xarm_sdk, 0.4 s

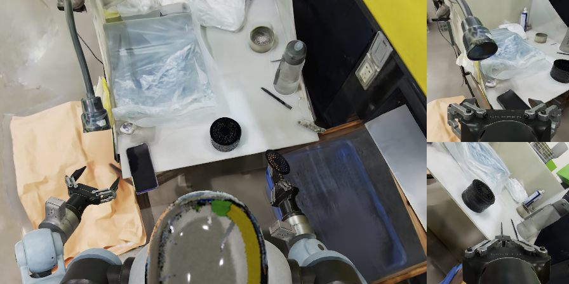R 329 -183 102, 90 19 -39, 43 -56 71, 2. L 303 319 164, 78 -24 -57, -29 -96 -1, 104. Camera 19 -11 1215, 34 1 -94, 1 -100 -1
right.set_servo_cartesian([329.2, -183.2, 102.3, 118.8, -35.7, 84.0])
right.set_gripper_position(15)
left.set_servo_cartesian([303.0, 319.0, 163.5, -179.5, -55.0, -17.5])
left.set_gripper_position(850)

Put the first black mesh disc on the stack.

right.set_servo_cartesian([370.7, -112.3, 110.2, 104.0, -21.7, 108.5])
right.set_gripper_position(0)
